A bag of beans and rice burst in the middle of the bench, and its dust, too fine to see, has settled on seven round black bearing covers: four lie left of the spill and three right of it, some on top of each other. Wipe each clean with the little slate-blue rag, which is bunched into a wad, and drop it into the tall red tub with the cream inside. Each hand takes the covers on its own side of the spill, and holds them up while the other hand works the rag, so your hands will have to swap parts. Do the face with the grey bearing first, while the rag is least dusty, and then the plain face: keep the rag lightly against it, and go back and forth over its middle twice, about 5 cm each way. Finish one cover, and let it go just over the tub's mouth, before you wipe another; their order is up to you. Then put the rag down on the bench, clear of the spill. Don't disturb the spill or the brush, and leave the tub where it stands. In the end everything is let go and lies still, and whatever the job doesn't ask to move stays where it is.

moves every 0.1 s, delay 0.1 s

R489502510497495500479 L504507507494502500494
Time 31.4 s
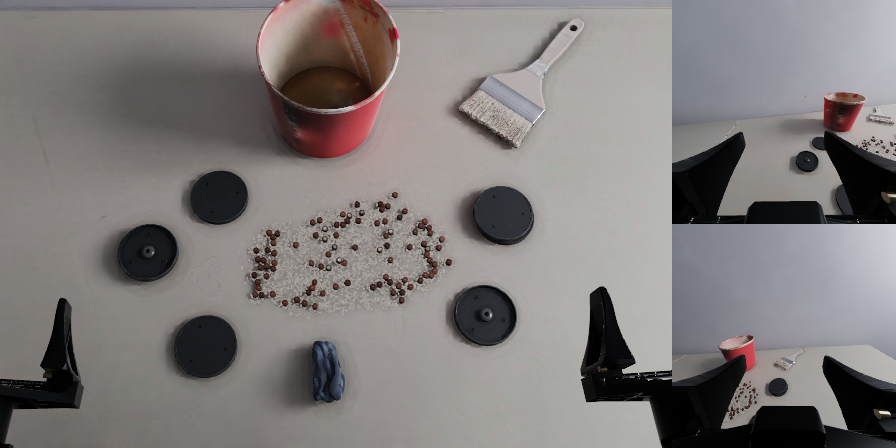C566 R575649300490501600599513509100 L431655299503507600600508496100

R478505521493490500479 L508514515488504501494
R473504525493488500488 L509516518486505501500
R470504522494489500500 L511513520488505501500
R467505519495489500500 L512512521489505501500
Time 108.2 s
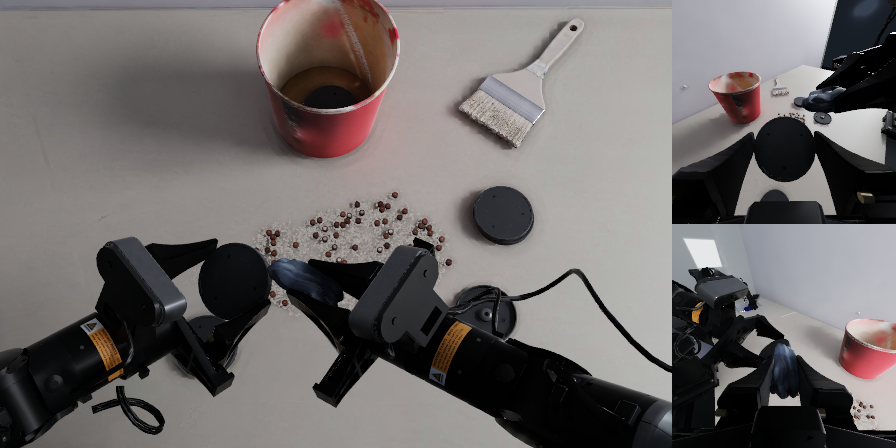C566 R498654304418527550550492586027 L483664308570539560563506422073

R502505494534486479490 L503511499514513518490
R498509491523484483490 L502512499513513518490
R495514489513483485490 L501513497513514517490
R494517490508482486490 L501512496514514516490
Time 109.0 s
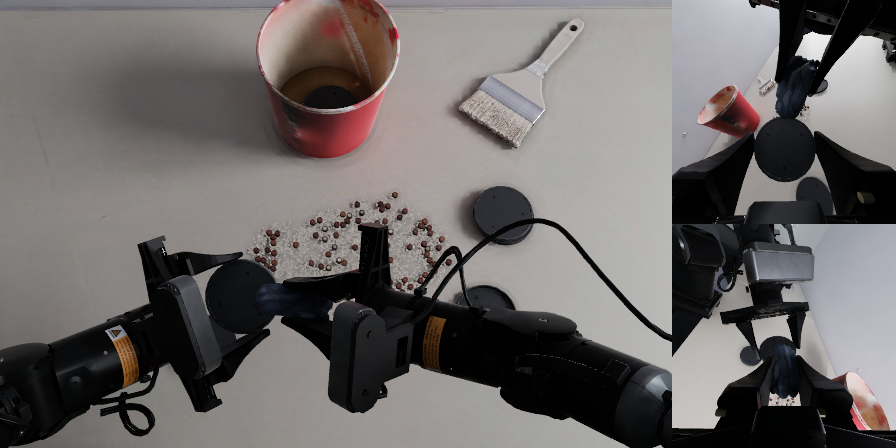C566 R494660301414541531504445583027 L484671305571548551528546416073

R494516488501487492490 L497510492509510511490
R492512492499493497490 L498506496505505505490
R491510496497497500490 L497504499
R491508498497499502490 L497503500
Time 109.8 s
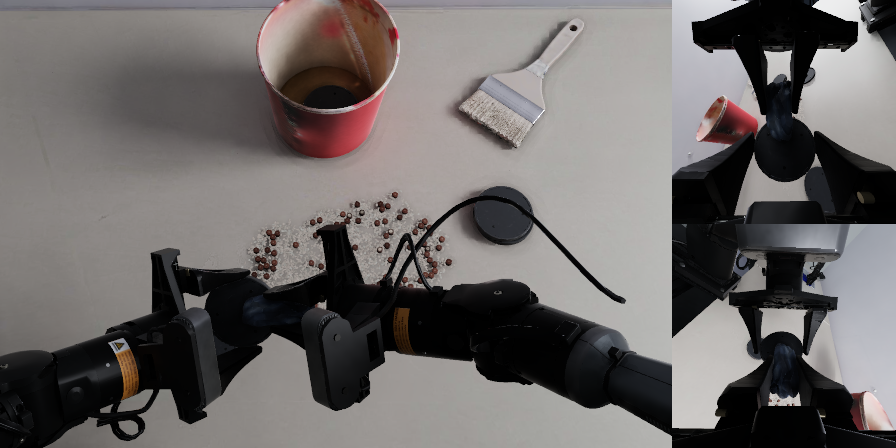C566 R490668301416550521486442580027 L484674302572552547512557419073

R496504496497500502490
R497506497497500502490
R497507498497500502490
R498506497496500502490 L501498500
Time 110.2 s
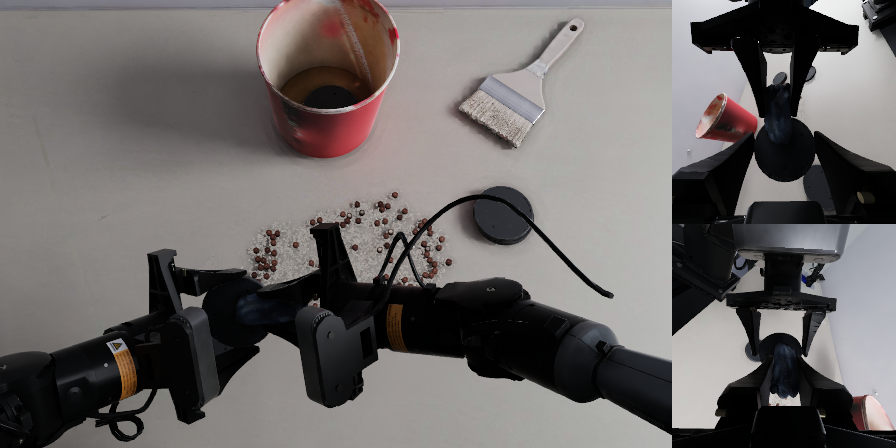C566 R488669302415548521486442580027 L483675303571553547513556418073

R500505496496500501490 L502497500
R501505495496501501490 L502497500
R501505495496501501490 L502497500
R501505495496501501490 L502497500
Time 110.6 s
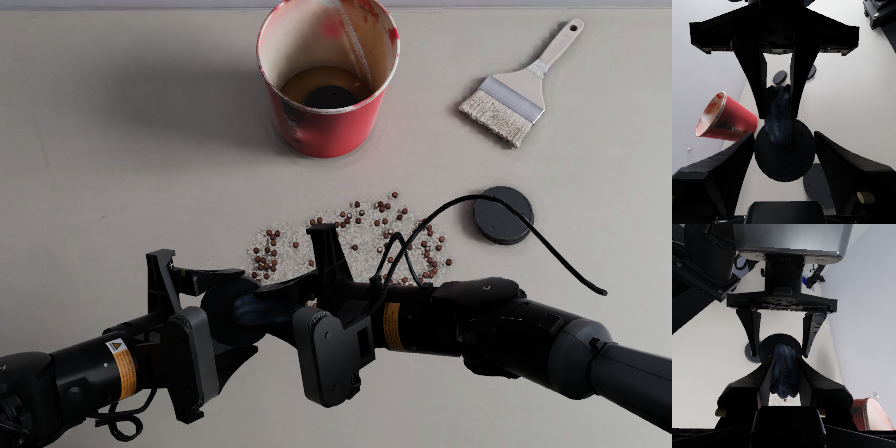C566 R488669302415548520486441580027 L483675303570553548513556418073

R501504495496501501490 L502497500
R502505496497501500490 L502497500
R502505496 L502498500
R502504497 L502498500
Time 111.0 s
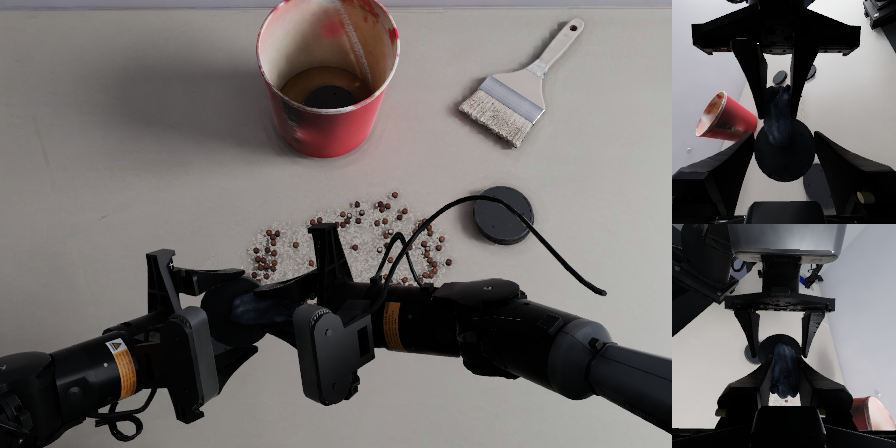C566 R487669302414547521488443581027 L483675303571553548513556418073

R502504497 L502498500
R502504497 L502498500
R502504498 L501498500
R502503500 L501498500
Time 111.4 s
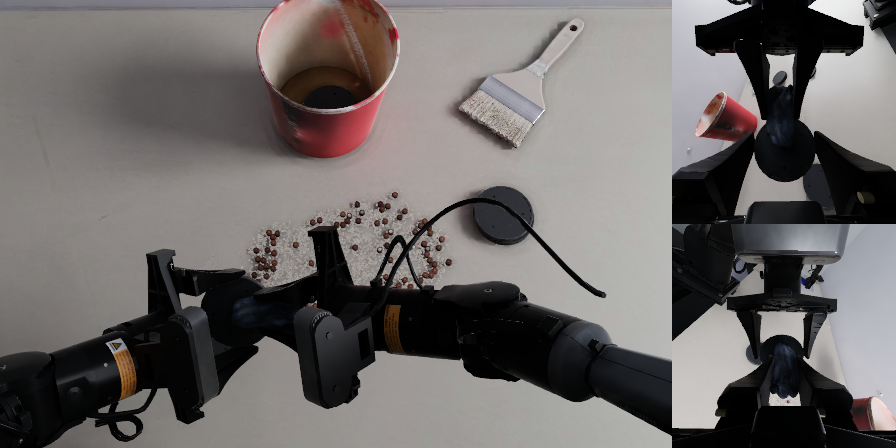C566 R487669301414547520488443582027 L483675303571553547513556418073

R501502500 L501498500
R501502501
R501501501
R501501501
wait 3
R493500500500500500490
R485500499500499501490
R471500498
R460500499
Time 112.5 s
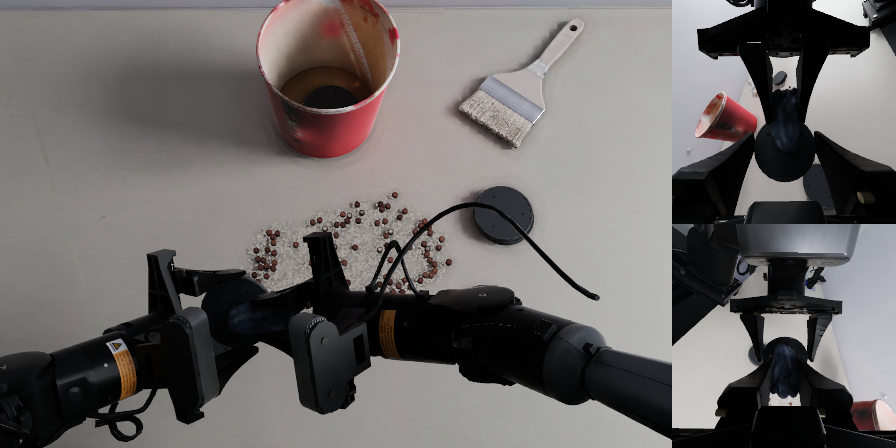C566 R485670299414548518487444582027 L483675303571552547513556418073

R468498502
R474498504
R477498505
R490497507
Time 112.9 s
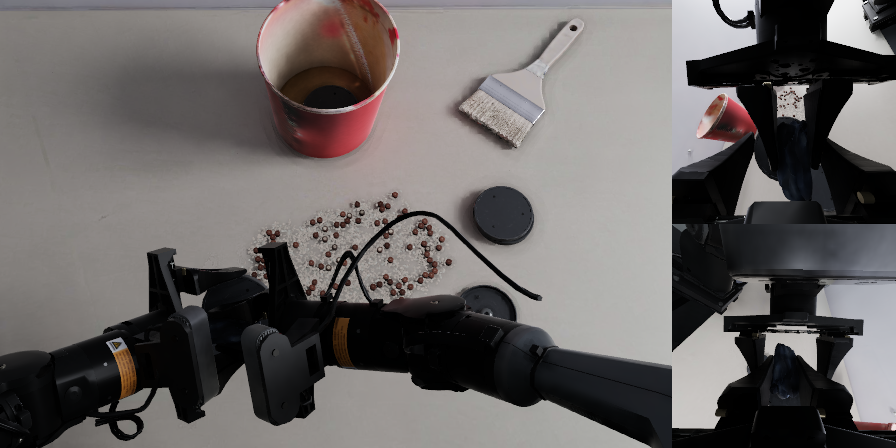C566 R475671297414548517485444582027 L483674303571552547513557419073

R505496508
R523495510
R537495512 L499502500
R535497513 L497504500
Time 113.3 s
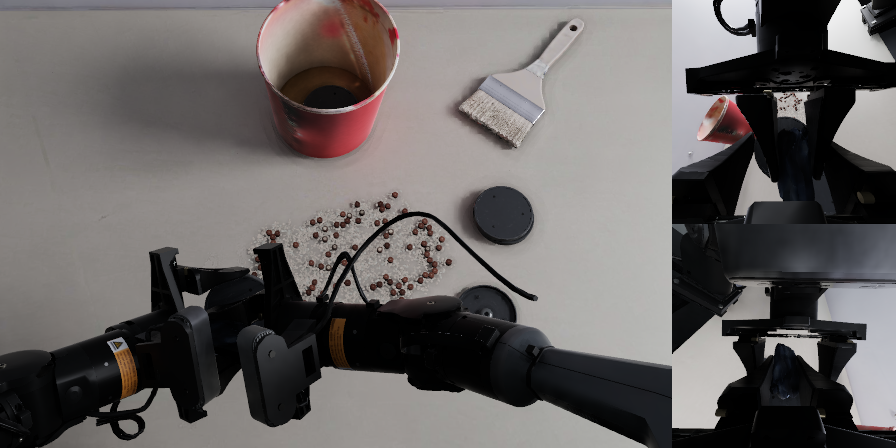C566 R477670297413547517485444581027 L484673303572551547513557419073

R530497512 L496505501499498502490
R527497512500503500490 L496505501499498502490
R512498510500503500490 L496504501
R496499508500503500490 L497503500
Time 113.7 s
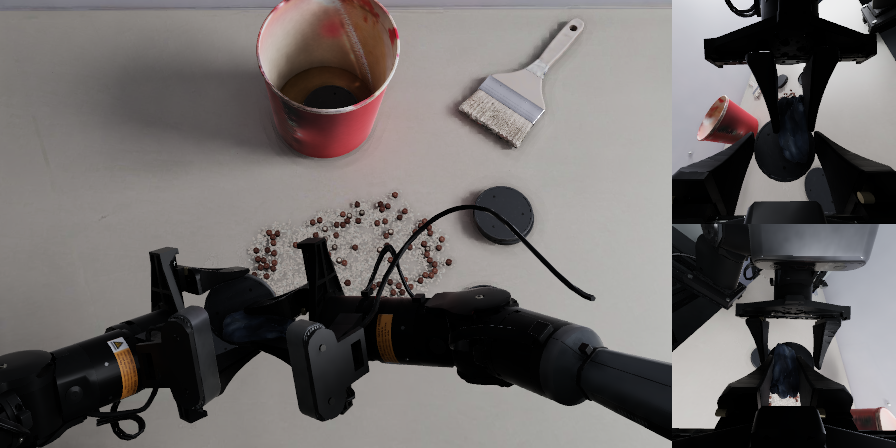C566 R486670298413547516485444581027 L484674303572551547513557419073

R477499506 L498502500
R463499504 L499502500
R466496504
R470495504 L504497498
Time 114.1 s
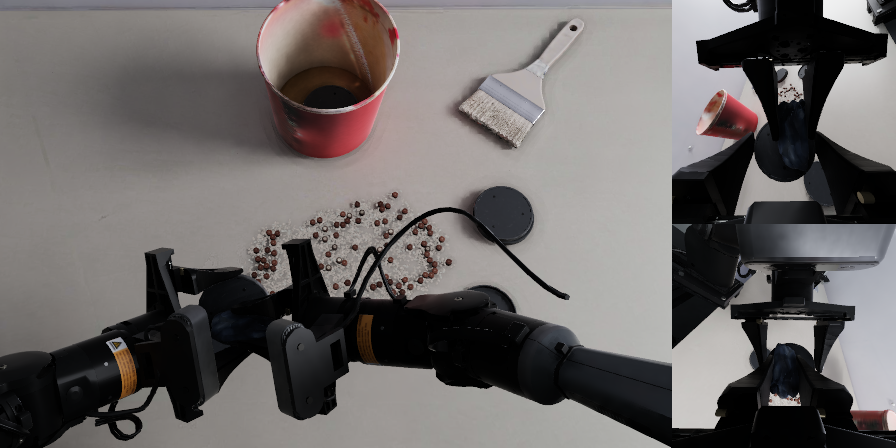C566 R481672298415549518485445582027 L482675303569554548513557419073

R472494504 L504497498
R488494506 L504497499
R504494508 L503497499
R522493509 L502498499
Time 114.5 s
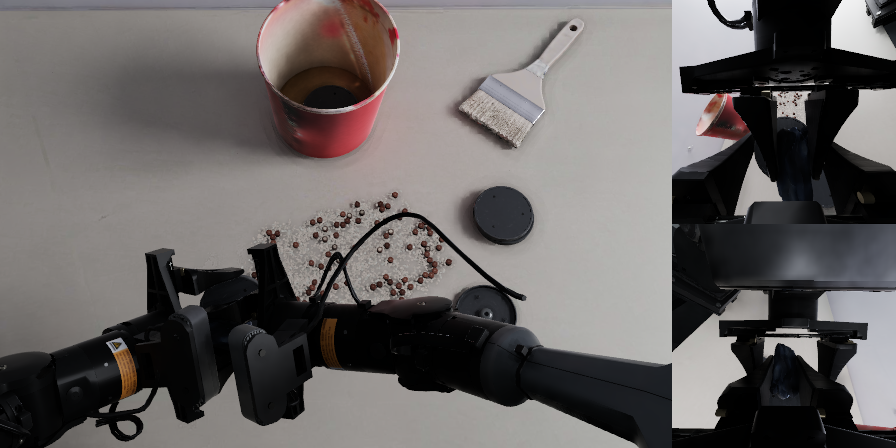C566 R474672297415549518485445582027 L482675303570553548513556418073

R536493511 L502498500
R534495512 L499501501
R530496512 L496502502
R527496512 L496502502
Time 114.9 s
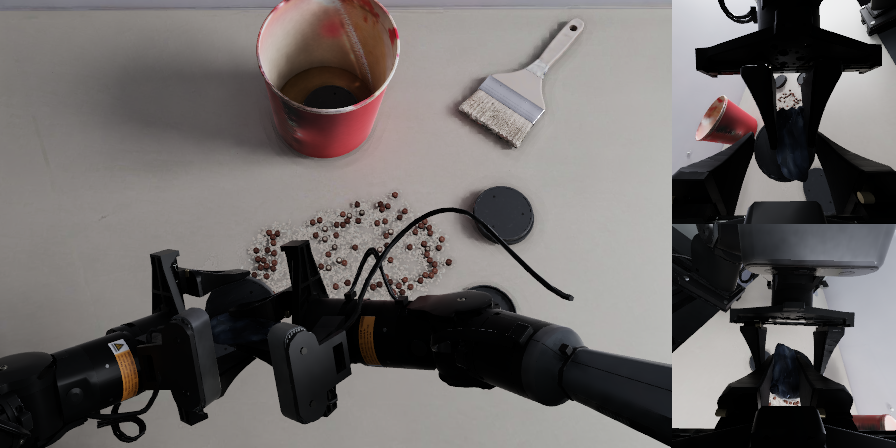C566 R483670298413547516485444581027 L484674302572551547513556418073

R523488505 L497502502
R519480499 L497502502
R513476495498503502490 L500497516500496500490
R507472493496503506490 L503493529499493499490
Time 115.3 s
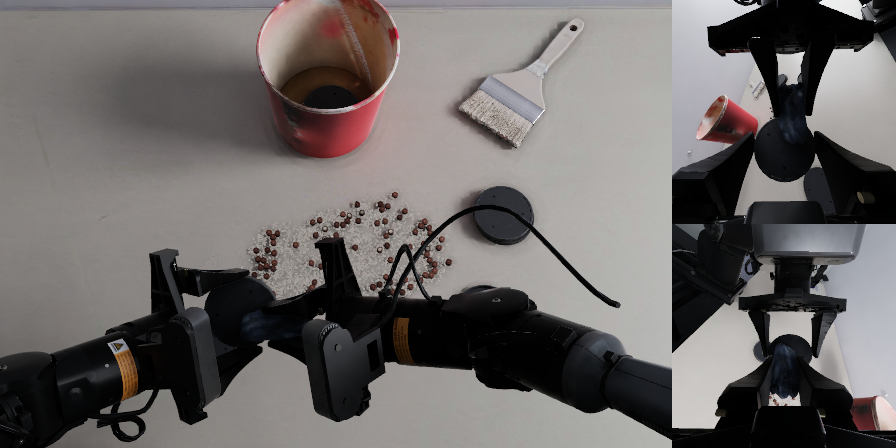C566 R490669298415550518485445582027 L484673303572551547513557419073

R502470491495503509490 L505491539499491499490
R500470491493503510490 L505494543497489499490
R499470490492503511490 L504496545496488499490
R497471488490502512490 L504494546496487497490
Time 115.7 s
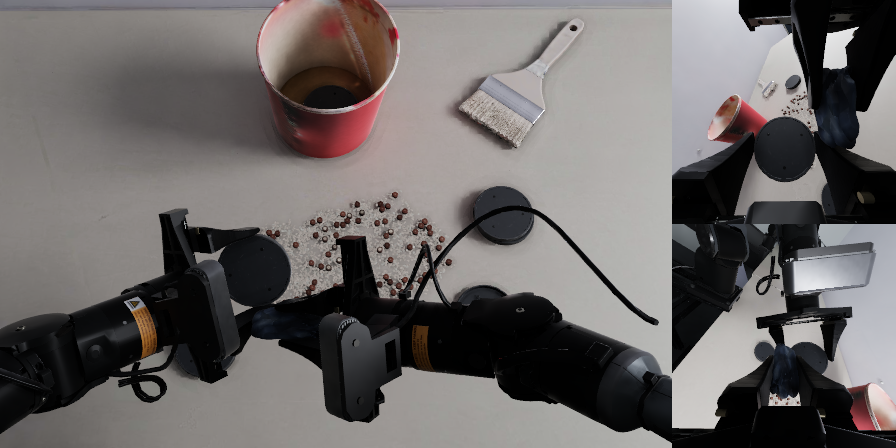C566 R493664297415548521493450587027 L487669314570549552521557420073

R496475489493501511490 L502498533496489498490
R495472490492501513490 L502500533495489497490
R494469491491501515490 L502502537494488498490
R494466491490502516490 L504501542494486497490
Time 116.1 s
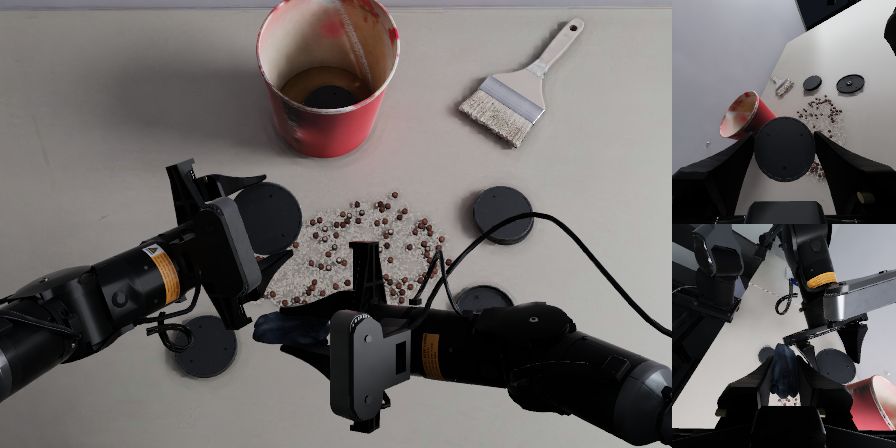C566 R494661295413545521501458591027 L490665326566547559532554422073

R494468492493501514490 L502503533494488498490
R495468493492502514490 L501504533494488497490
R495467493491501515490 L503504536493488497490
R494465493490502517490 L504503541493486496490
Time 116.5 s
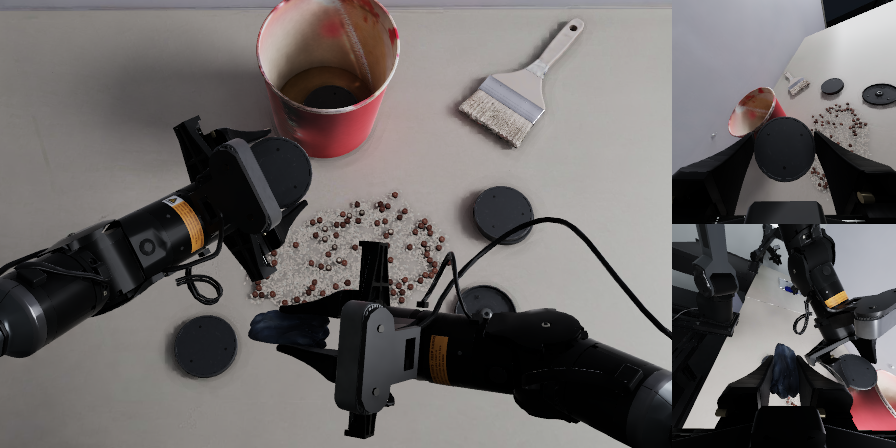C566 R494657294410539522509468594027 L492663338560546565545548425073

R494468494493501515490 L502504531494489497490
R495467495492502516490 L502505531493488496490
R495465494491502517490 L504504534492487495490
R495464494490502517490 L504504535492487495490
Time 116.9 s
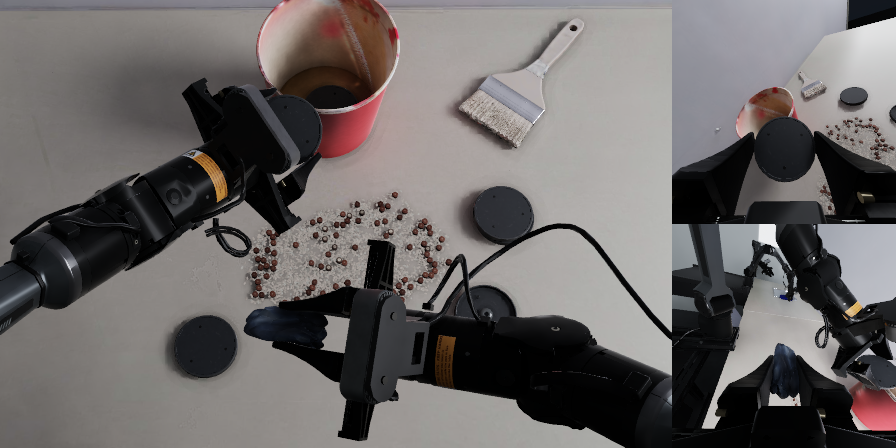C566 R494653293408531523518481597027 L495661352553546571559540430073

R495461496489502519490 L505504536490486493490
R495459497487503521490 L507505538489485492490
R496463496491502519490 L504507528490488494490
R497462497490502520490 L504509527489488493490
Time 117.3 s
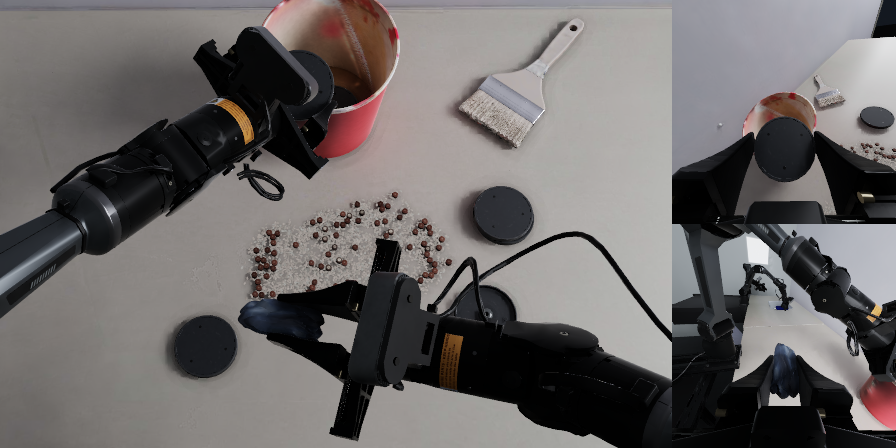C566 R493648293406523525525495597027 L497660363547547575571530436073

R497462498489502520490 L505510526488488492490
R497464498491501518490 L504511521490490494490
R498465498491501517490 L503513518490492494490
R499466498492501517490 L503514517490494495490
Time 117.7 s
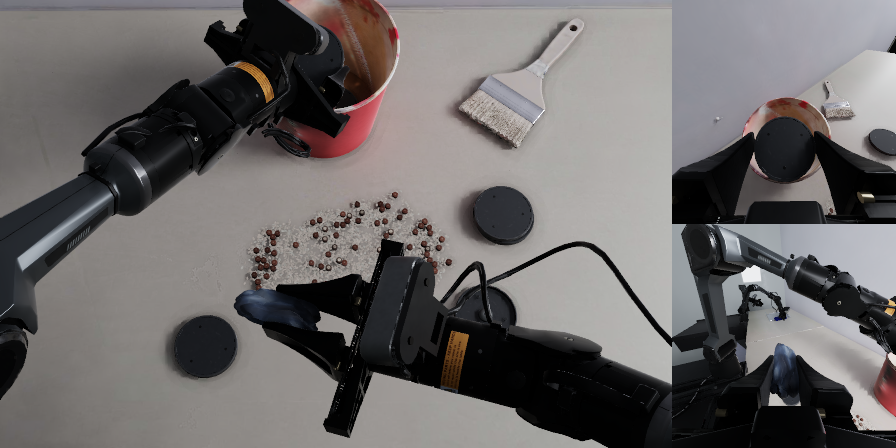C566 R493644294405515528530511595027 L499660371543549576580518443073

R499466498492501517490 L502514517491494495490
R499469498495501515490 L501512512493496497490
R499470498496501514490 L499513510494496498490
R499471498496500513490 L498512510494497499490
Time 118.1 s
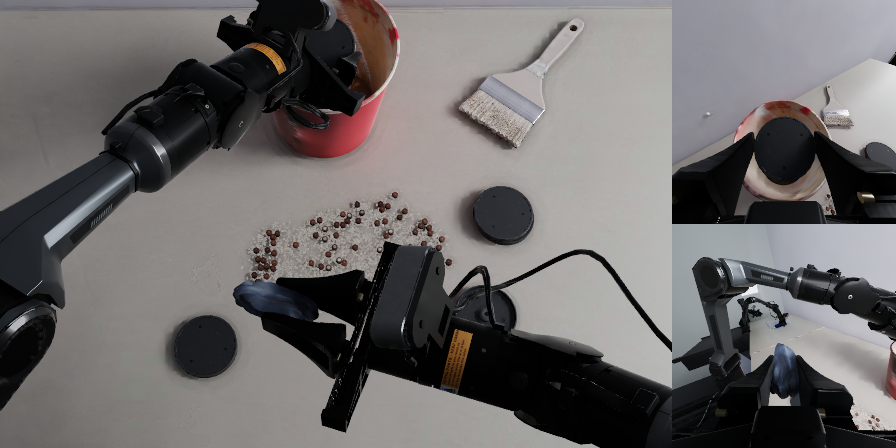C566 R493641295405509530532524592027 L502661375542552574584508447073

R499471498497500513490 L498512509494497498490
R500471498497500514490 L497513509494497498490
R500471498497500514490 L498513509495497498490
R500471498497500513490 L498513509495497498490
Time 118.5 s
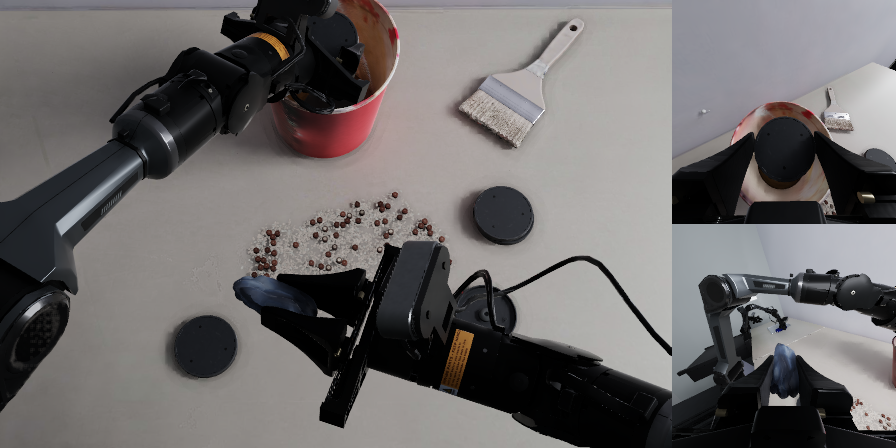C566 R493639295406505533532533589027 L503663378542554573586502449073

R499473498499499511490 L498511506496498499490
R499475498501499510490 L497510503497498501521
R499475497502499509490 L496509502497499501521
R499476497503499508490 L496509501497499501518
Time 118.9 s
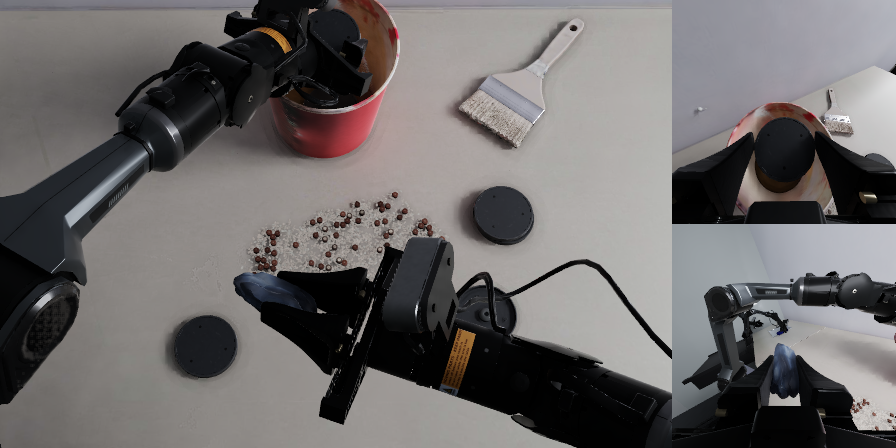C566 R493638296406504533532538587027 L503663380542554573587499451083

R499477497503499508490 L496510500498500503500
R500477497504499507490 L495512500497500503500
R500479498504499507490 L496511500498500502500
R499484499503499505490 L497508500
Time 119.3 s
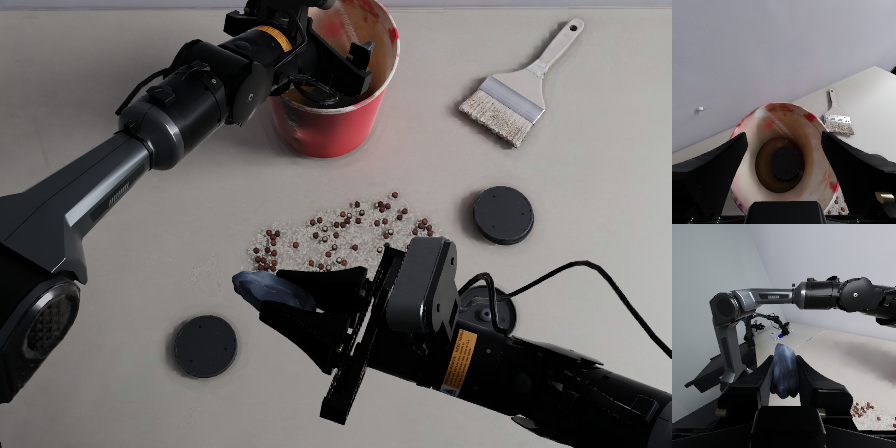C566 R493636295406500533530539587027 L503664380541555573587500451093

R499489500502499503490 L498504500
R500494501 L500502499
L500502499
L500502499
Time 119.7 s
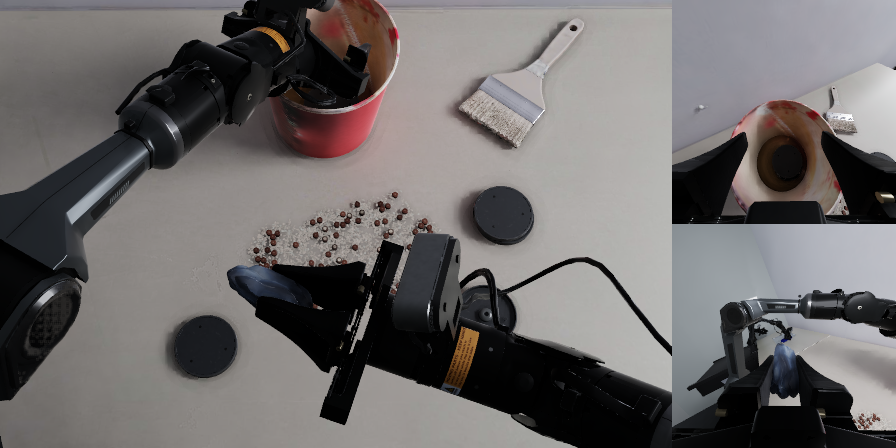C566 R492633295405496532528538588027 L502665380541555573587500451093

hold
hold
hold
hold
